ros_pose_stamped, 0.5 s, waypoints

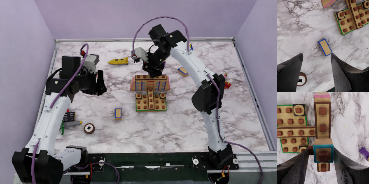R 393 -20 158, 1 49 -87, 100 1 2, 42. L 279 211 209, 57 -44 -70, -37 -89 26, 49. Camera -166 52 944, 50 -1 -87, -1 -100 0
right_pose: {position: {x: 0.3930, y: -0.0204, z: 0.1581}, orientation: {x: -0.679, y: -0.689, z: -0.183, w: 0.174}}
right_gripper: {position: 0.0421}
left_pose: {position: {x: 0.2794, y: 0.2105, z: 0.2085}, orientation: {x: 0.912, y: -0.132, z: 0.339, w: 0.191}}
left_gripper: {position: 0.0490}

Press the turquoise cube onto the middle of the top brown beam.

right_pose: {position: {x: 0.3944, y: -0.0197, z: 0.1440}, orientation: {x: -0.683, y: -0.688, z: -0.169, w: 0.179}}
right_gripper: {position: 0.0000}
left_pose: {position: {x: 0.2795, y: 0.2106, z: 0.2087}, orientation: {x: 0.912, y: -0.132, z: 0.339, w: 0.191}}
left_gripper: {position: 0.0496}
